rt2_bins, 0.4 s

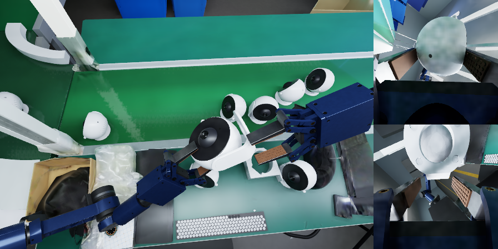R 458 -134 451, -26 90 -36, -33 -43 -84, 59. L 472 -52 381, 43 -76 50, 23 62 75, 73. Camera 367 1 780, 40 -2 -92, -3 -100 1

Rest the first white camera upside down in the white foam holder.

0 126 135 125 125 129 120 52 128 128 128 128 128 128 144
